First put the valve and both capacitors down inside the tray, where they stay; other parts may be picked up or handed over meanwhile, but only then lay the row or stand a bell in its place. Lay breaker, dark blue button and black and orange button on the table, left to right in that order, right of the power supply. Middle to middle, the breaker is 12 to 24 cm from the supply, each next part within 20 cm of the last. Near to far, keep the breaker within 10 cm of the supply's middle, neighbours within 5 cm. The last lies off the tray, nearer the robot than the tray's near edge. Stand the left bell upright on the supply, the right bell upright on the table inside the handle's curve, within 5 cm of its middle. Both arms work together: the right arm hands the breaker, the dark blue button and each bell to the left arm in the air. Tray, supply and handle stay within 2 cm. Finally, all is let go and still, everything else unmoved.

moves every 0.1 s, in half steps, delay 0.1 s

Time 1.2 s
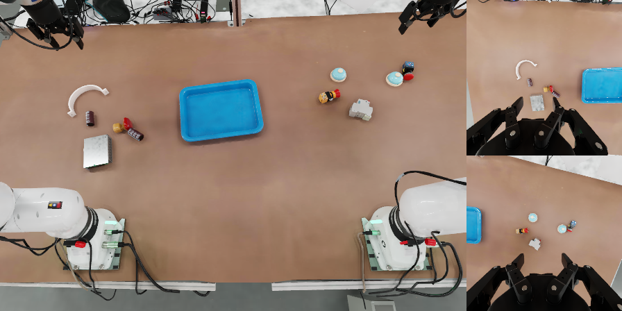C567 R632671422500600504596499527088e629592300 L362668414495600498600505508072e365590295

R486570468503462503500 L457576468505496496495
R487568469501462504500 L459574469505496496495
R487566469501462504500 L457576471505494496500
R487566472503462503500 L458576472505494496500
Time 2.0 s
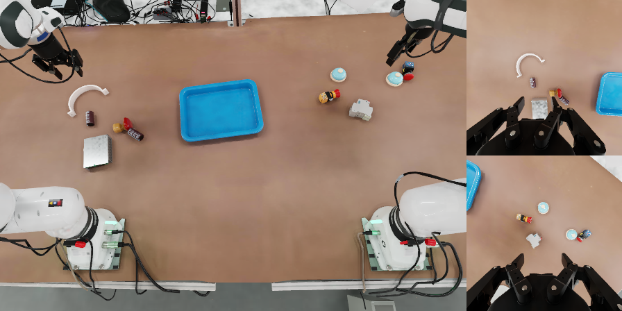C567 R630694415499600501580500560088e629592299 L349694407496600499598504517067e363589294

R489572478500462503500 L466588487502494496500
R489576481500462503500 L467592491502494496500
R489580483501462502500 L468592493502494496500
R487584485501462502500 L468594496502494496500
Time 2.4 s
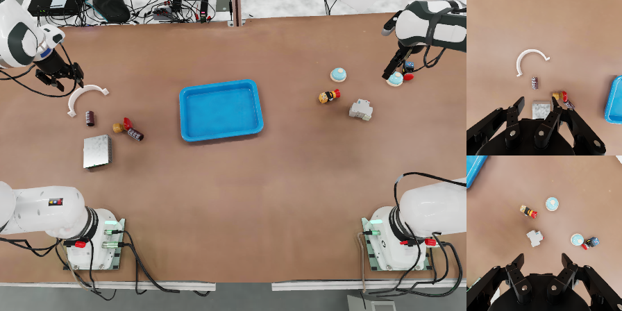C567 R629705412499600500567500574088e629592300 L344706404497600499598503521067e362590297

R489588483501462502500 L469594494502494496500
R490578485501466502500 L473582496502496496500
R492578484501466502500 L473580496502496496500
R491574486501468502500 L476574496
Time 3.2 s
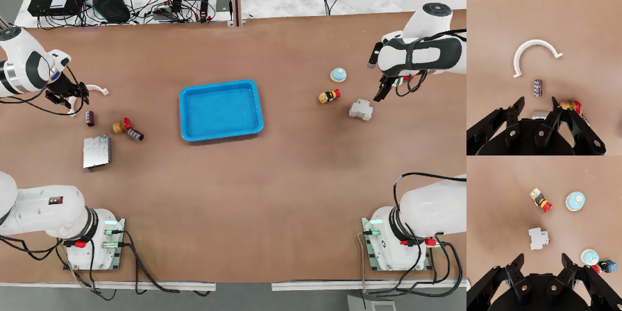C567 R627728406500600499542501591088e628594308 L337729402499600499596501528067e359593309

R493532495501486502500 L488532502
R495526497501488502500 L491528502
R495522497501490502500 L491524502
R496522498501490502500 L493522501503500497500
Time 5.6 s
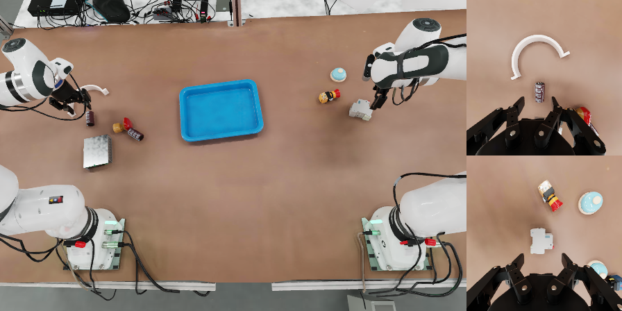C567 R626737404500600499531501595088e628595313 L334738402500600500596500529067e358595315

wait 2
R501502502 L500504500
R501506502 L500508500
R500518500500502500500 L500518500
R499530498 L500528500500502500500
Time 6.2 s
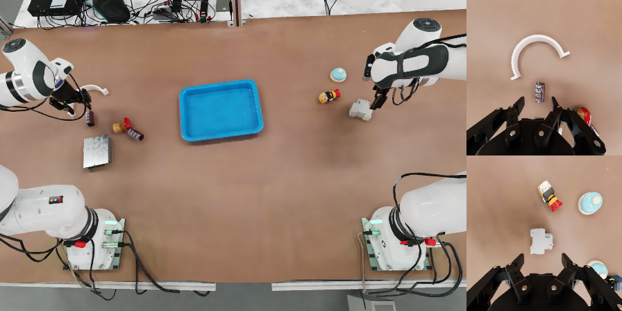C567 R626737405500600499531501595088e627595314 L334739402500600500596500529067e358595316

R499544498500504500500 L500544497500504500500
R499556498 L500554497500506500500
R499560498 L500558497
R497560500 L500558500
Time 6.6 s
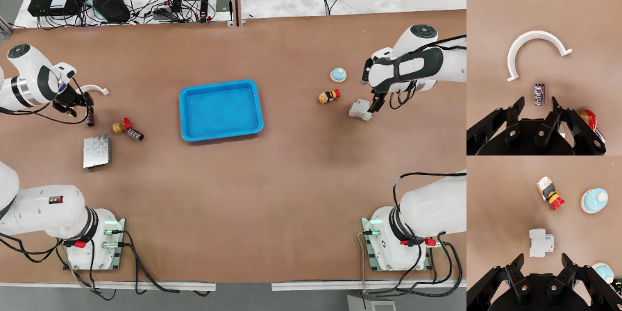C567 R626743404500600500532500595088e627597317 L334744401500600500596500527067e357597320

R496554501 L500552500
R496548501 L501546502
R494538502 L503536503
R494530502 L504528505
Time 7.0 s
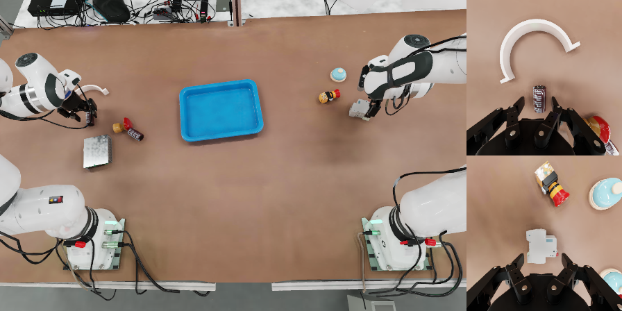C567 R626751403500600500533500594088e626599323 L333753400499600500597500526067e356600325

R493520504 L505518506
R493512504 L505510509
R494506505 L505504509
R492502506 L505500509
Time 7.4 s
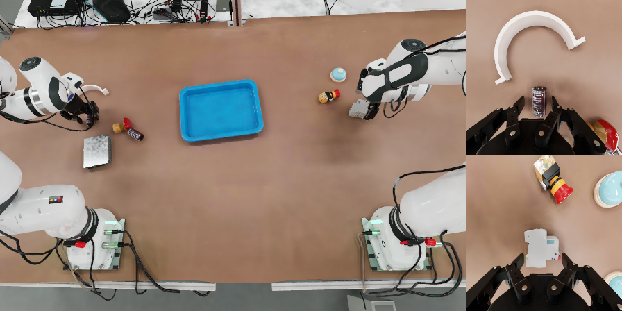C567 R626754403500600499533500594088e626601326 L333756400499600500597501526067e356601328

R492502506 L505500509
R492502506 L505500509
R492502506 L505500509
R492502506 L505500509
R492502506 L505500509499500498460
R494502505 L502500509499500498460
R497502505 L501500507499500498460
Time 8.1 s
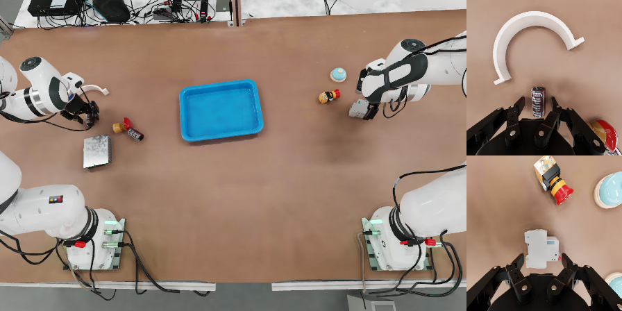C567 R625754403500600500533500594088e626601326 L334756400500600500597500526058e355601328

R498502504 L501500504499500498460
L500500503499500498465
L501500502499500498468
L501500502499500498468
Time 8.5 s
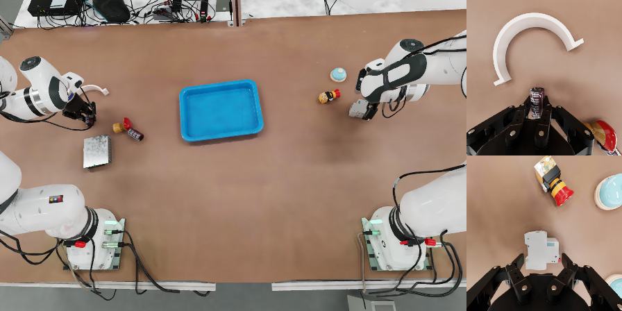C567 R625755404500600500533500594088e626601326 L334756401500600500597500526033e355601328

L501500502498500501468
hold
hold
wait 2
L501496502
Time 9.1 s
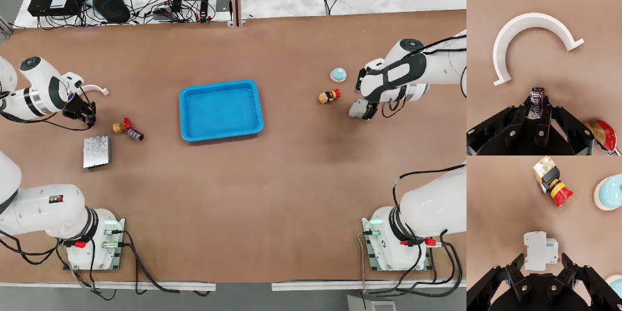C567 R625755404500600500533500594088e626601327 L334756401500600501597500526033e355601328

L501494502
L501484502
L501474502
L503458500
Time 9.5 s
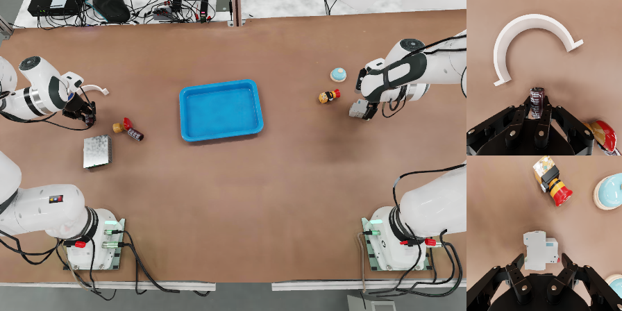C567 R625755404500600500533500594088e626601327 L333756401500600501597500526033e355601328

L503444497
L502424493
L502414490
L501420489
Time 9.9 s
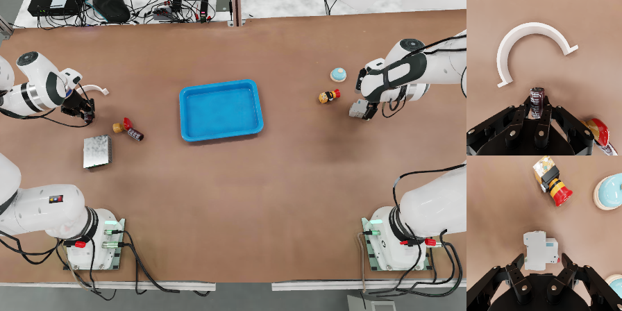C567 R625755404500600500533500594088e626601327 L334751403500600500597499525033e356600326

L501426486
L500438484
L500446482
L500452482
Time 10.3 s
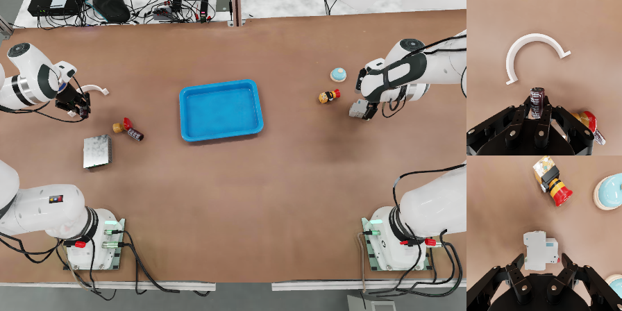C567 R625755404500600500533500594088e626601327 L334743403501600501597499525033e357597320

L500456482
L502460483
L502460483
L502460483
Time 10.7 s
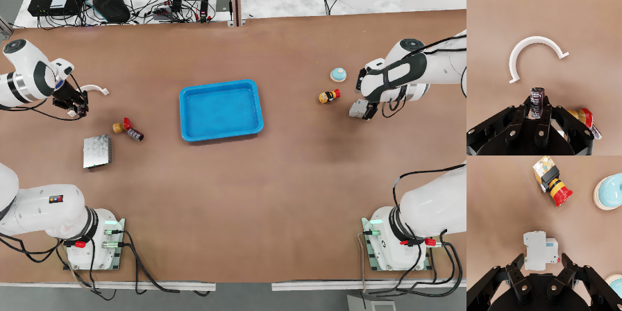C567 R625755404500600500533500594088e626601327 L333740403501600501597499525033e357596317

L502460483
L502466483
L502470483
L502476483
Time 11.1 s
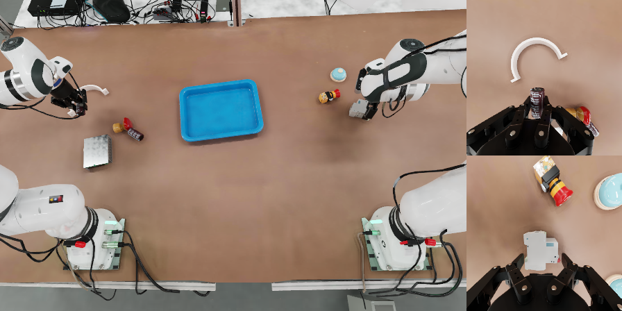C567 R625755404500600499533501594088e626601327 L334737403501600501597499525033e357595316

L502478483
L502480483
L500480484
L499480483
L499480483
L500480484
L502480483
L502480483
L502480483
L502480483
R500498500500502500460 L502472483
R500498500500502500460 L504464486
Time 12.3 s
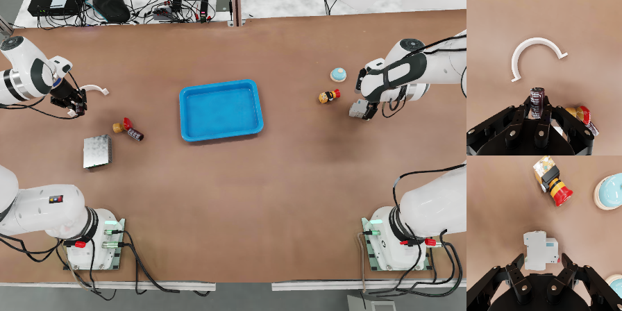C567 R625755404500600499533501594087e626601327 L334737403500600500597500525033e358595315

R500498500500502500460 L519452489500498500490
R502498499500502500460 L535446492500496500490
R500498500502502499460 L559448495
R500498500502502499460 L578454500500494500490
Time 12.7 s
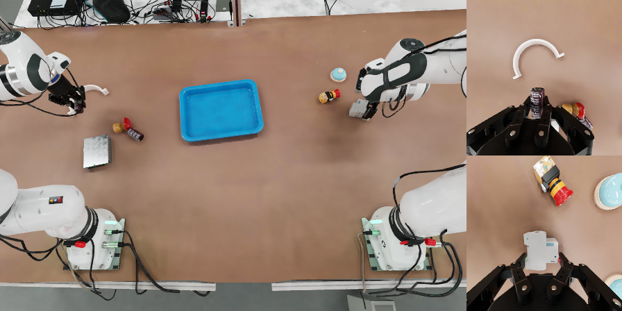C567 R625755404500600499533501594077e626601327 L336731403500600500596500527033e359593311

L580464499
R500496500 L585476499500494500490
R500494500 L587484498501494502490
R500492500 L591488500501494502490
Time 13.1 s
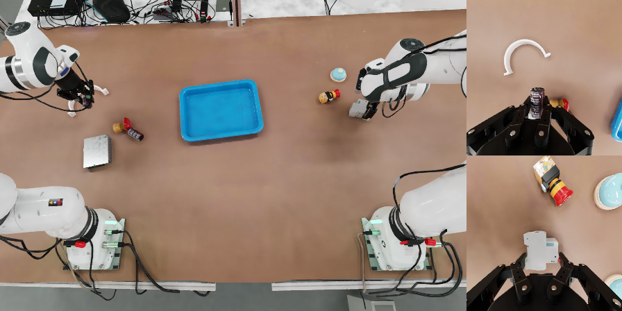C567 R625755404500600499533501594077e626601327 L348726404501600500596500530033e361592307

R500492500 L567492496
R500486500 L568492498500496500490
R500480500 L571494498500494500490
R500472500 L584494500500492500490
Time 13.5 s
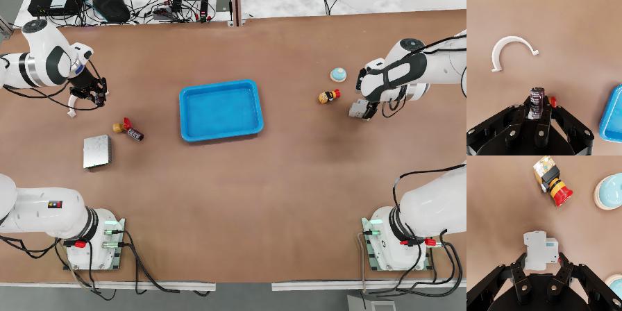C567 R625755404500600499533501594077e626601327 L360725405500600500595500532033e364592306

R500472500 L565494500
R502464499 L569492502500494500490
R502458499 L573492507500494500490
R502454499 L584492510500492500490
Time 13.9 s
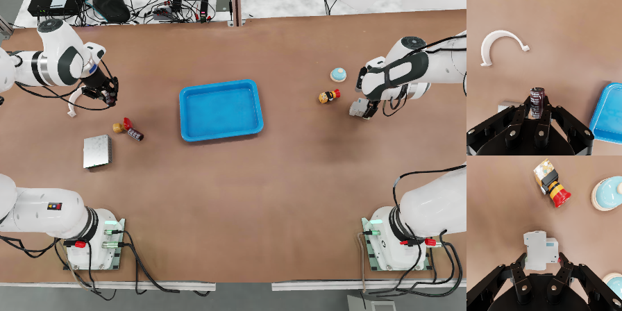C567 R625753404500600499533501594077e626600325 L371725405500600500594500535033e366592306

R503460497 L569494510
R503454497 L573496512498494501490
R505450496 L575498515498494501490
R505442496 L585502517498492501490
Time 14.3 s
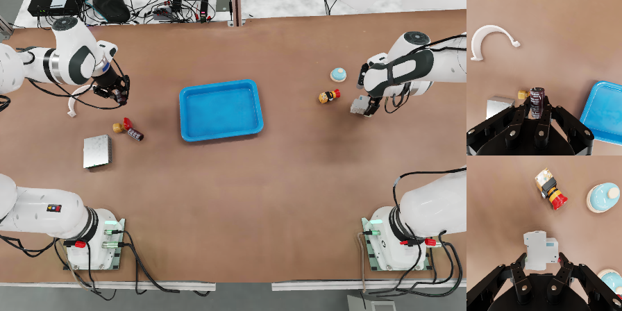C567 R625748404499600499533501594077e627599322 L383724405500600501593500538033e367592306

R505452496 L568506519
R505448496 L572510521497494500490
R505446496 L576512522497494500490
R505442496 L589512525497492500490
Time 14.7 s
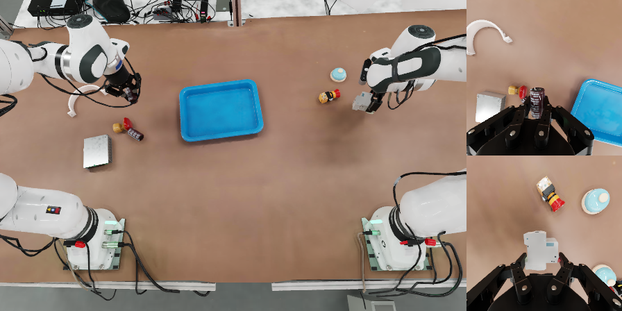C567 R625742404499600499533501594077e627597317 L394722406500600501591499541033e369592307

R505452496 L572512521
R504458499 L576514522
R506466498 L580512524497494500490
R506472498 L591512525497492500490
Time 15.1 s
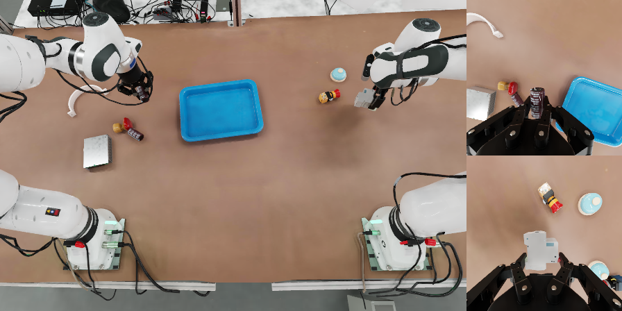C567 R624736404499600499533501594077e627595313 L405722407500600501590499544033e372593310

R506478498 L573512522497494500490
R504482499 L578514521497494500490
R504484499 L582514523497494500490
R504486499 L593512524497492500490
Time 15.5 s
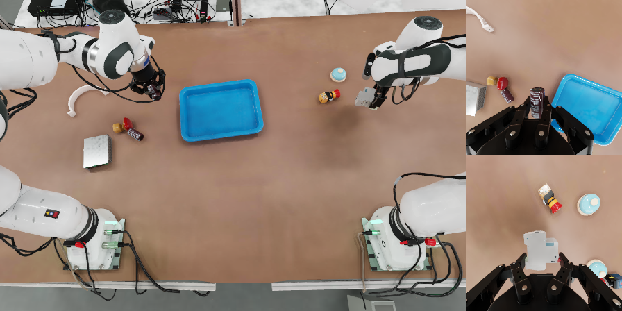C567 R625735404499600499533501594077e628595311 L416722408500600501588499547033e374594313

R504488499 L576512522497494500490
R502490499 L579514523
R502492499 L583516524496494501490
R502492499 L594516525496494501490
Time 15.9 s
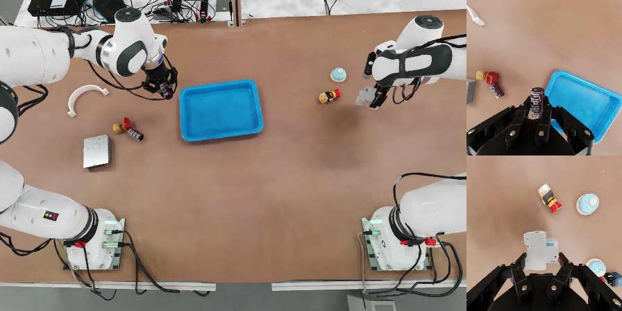C567 R625734404500600499533501594077e628594311 L427722409500600501587499550033e377596317

R502492499 L578516521497494500490
R502492499 L582524523
R502492499 L585530523497494500490
R499494498 L587532523497494500490
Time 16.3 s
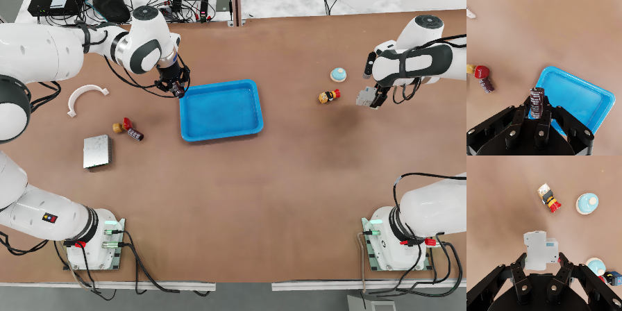C567 R625734404500600500534500594077e628594311 L438722411500600501585499552033e381599321

L595542523497494500490
L596552524497494500490
L573548522
R500504497 L565564521497494500490
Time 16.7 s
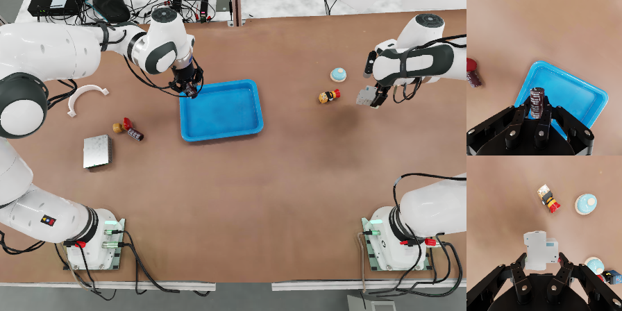C567 R625733404500600500534500594077e628594310 L450726412500600501584499554033e385603327

R500504497 L556578521497494500490
R500504497 L544592521
R500504497 L535598520
R500504497 L525582521
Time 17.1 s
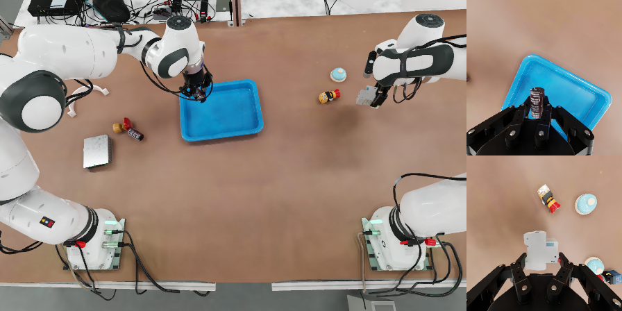C567 R625733404500600500534500594077e628594310 L457735412499600500583501556033e390608332

L518572521
L514560520
L513550518
L514546517
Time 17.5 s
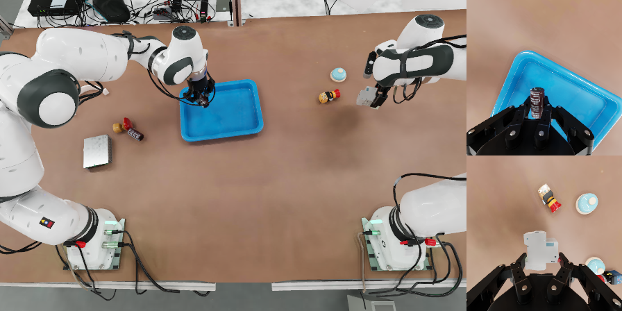C567 R625733404500600499534500594077e628594310 L457745412499600499583501556033e392613337

L514544514
L514540514
L513536515
L513536515
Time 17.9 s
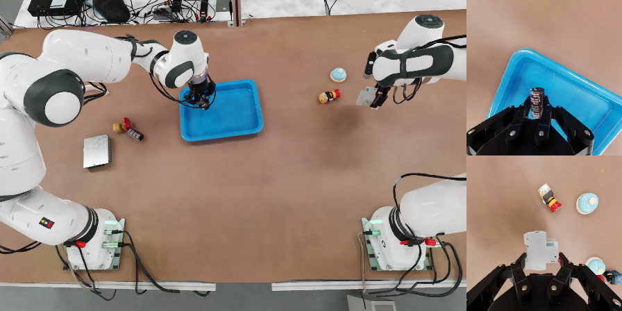C567 R625733404500600499534500594077e628594310 L458749412499600499583501556033e393615338

L513534515
L513534515
L513532515
L513530515
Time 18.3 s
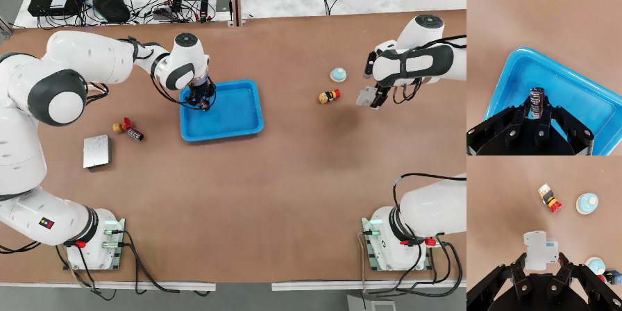C567 R625733404500600500534500594077e628594310 L457751413499600499583501556033e394616339

L514526514
L514522514
L514518514
L512516514
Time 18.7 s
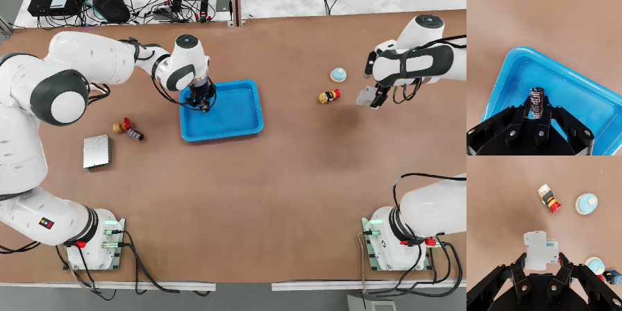C567 R625733404500600500534500594077e628594310 L458752413499600499583501556033e394617340

L512516514
L512518514
L512518514
L512518514
L512518514
L510518512
L509516511
L508514506
L505508506
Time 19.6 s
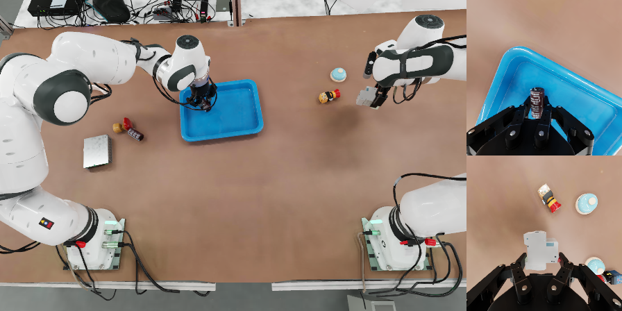C567 R625733404500600500534500594077e628594310 L458754414500600500582500557033e395618341

L505504506
L504502505
L504502505
L503504503
L503504503
L503504503
L503504503
L503504503
L503504503
L503502503
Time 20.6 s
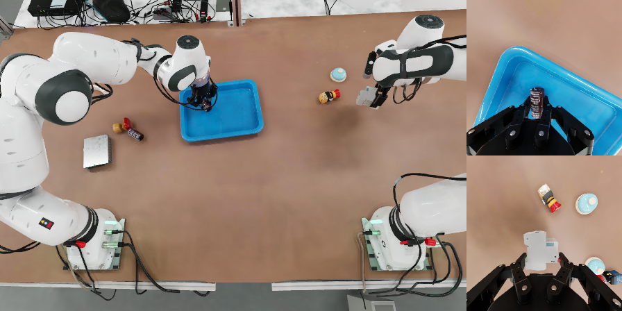C567 R625733404500600500534500594077e628594310 L459754414500600500582500557033e395619341

hold
hold
hold
hold
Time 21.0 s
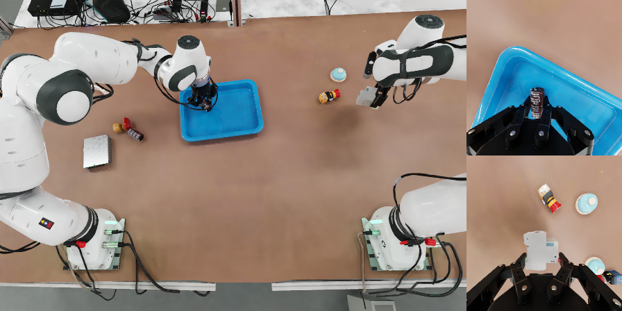C567 R625733404500600500534500594077e628594310 L459755415500600500582500557033e395619341

L499500498500500500522
L499500498500500500522
L499500498500500500522
L499500498500500500515
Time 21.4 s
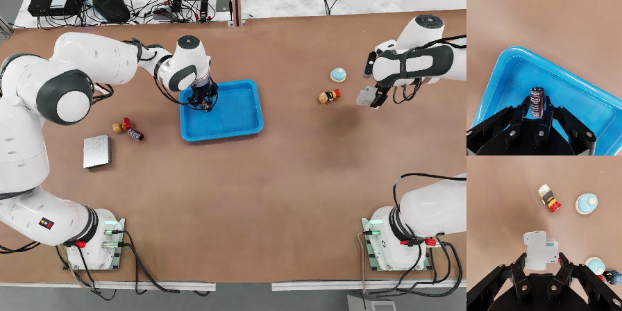C567 R625733404500600500534500594077e628594310 L459755415500600500582500557045e395619341

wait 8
L499492498
L499484498
L499460498
L499436498
L497408497
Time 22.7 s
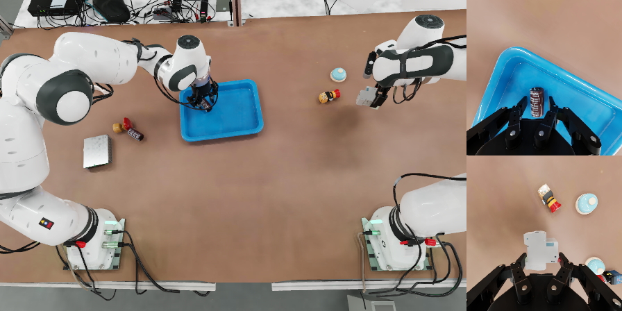C567 R625733404500600500534500594077e628594310 L459754415500600500582499557055e395619341

L495388491498498501500
L489382483496496501500
L482388476496492501500
L470402468494490499500
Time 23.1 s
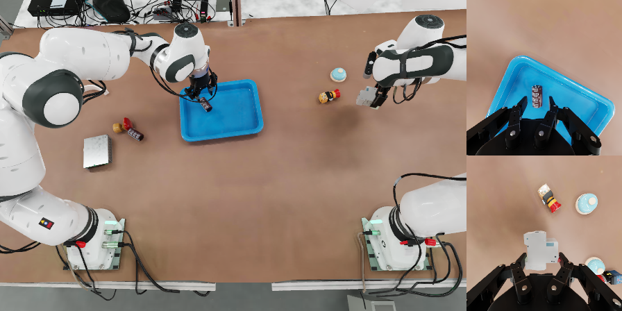C567 R625733404500600500534500594077e628594310 L459741417499600503582499557055e393613337

L457416458493490498500
L438430448492490496504
L422440440492490496500
L406450435493490498506
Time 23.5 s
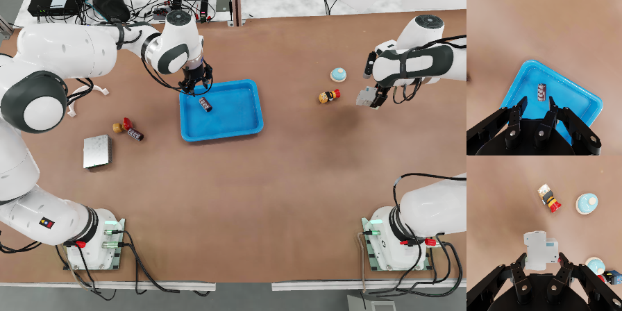C567 R625733404500600500534500594077e628594310 L455730416499600503579499561057e389607331

L400458430493490498500
L414468434495492497500
L414476434496492495500
L412482435496492495500
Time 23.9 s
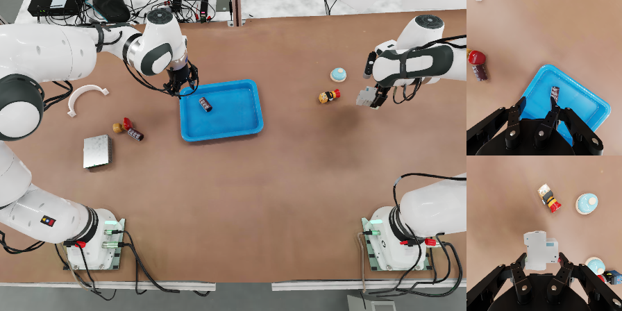C567 R625733404500600500534500594077e628594310 L442725410498600501575501566061e383601323

L408486436498492494500
L405488436498492494500
L402490436498492494500
L401492434498492494500
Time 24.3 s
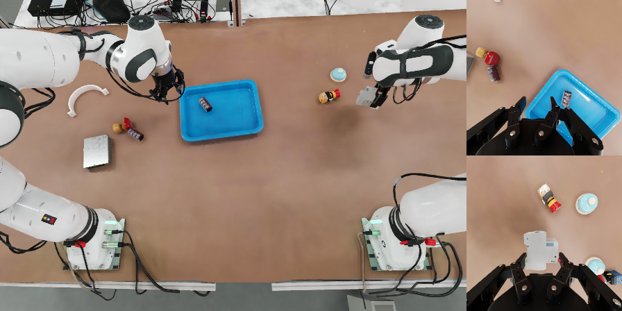C567 R625733404500600500534500594077e628594310 L430725404498600501571501571061e379596316

L427490447498494494500
L429492447499494496500
L427496447501494494500
L418500443501494494500
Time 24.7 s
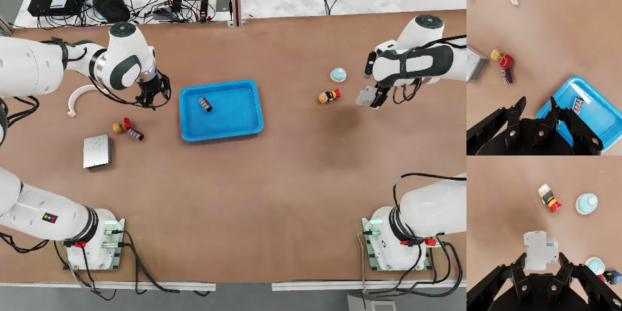C567 R625733404500600500534500594077e628594310 L418726399497600500567502574061e375593310

L433498451499496493500
L429500450501494494500
L425502448501494494500
L425506448501494494500
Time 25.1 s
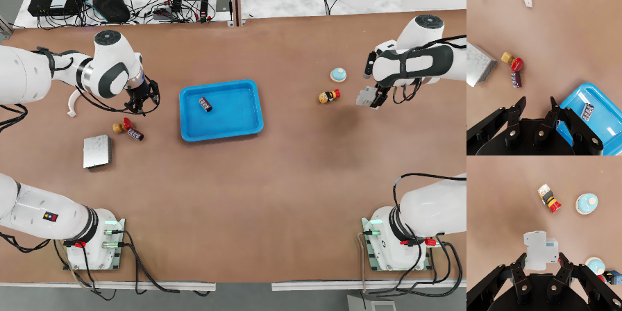C567 R625733404500600500534500594077e628594310 L408728394498600500564501577061e372592305

L421512446501494494500
L425516448501494494500
L437514453501496494500
L448514460501496494500
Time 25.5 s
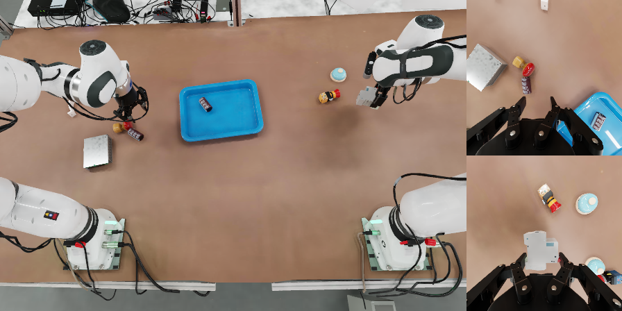C567 R625733404500600500534500594077e628594310 L397731389498600500561501580061e370591301

L458512465
L466512469
L473508473499500496500
L477506475
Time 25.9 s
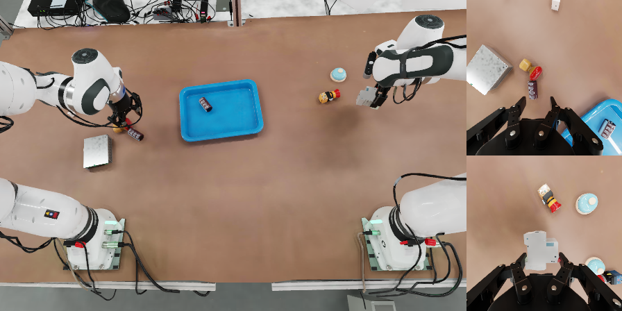C567 R625733404500600500534500594077e628594310 L391735386498600500559501581061e369590300

L480506480501500494500
L482506481
L482508481502500496500
L485506482
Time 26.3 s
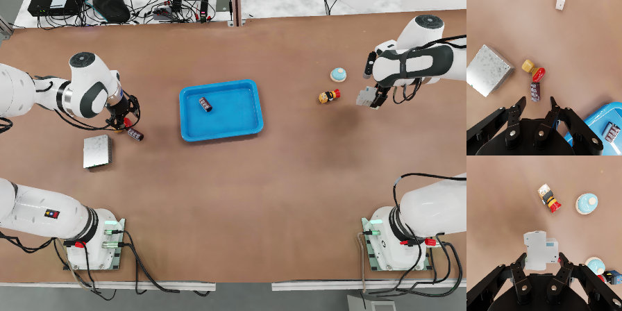C567 R625733404500600500534500594077e628594310 L389737385498600500558501581061e368590300

L486506483
L487508485
L488506486
L490504488
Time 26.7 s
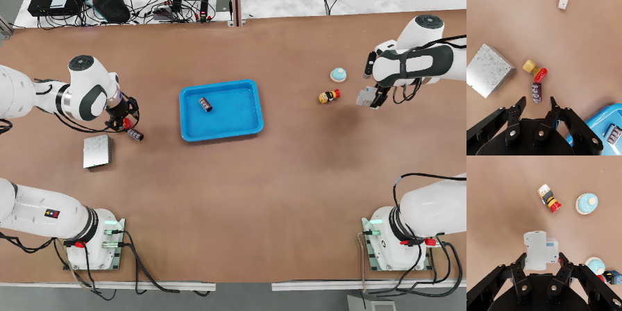C567 R625733404500600500534500594077e628594310 L388738384499600501558500582061e368590301

L491502489
L491500492
L494500492
L498498494
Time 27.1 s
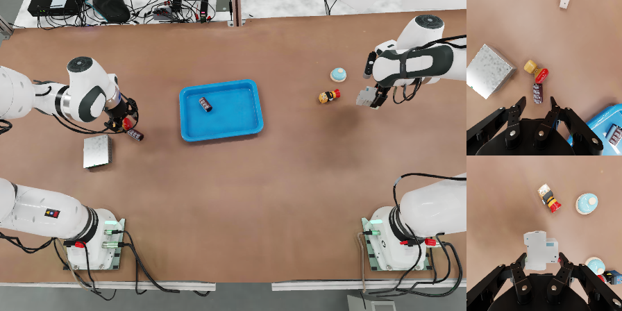C567 R625733404500600500534500594077e628594310 L387739383499600500558500581061e368590301

L501496494
L502496496
L502496496
L502496496
L502496496
L502496496
L502496496
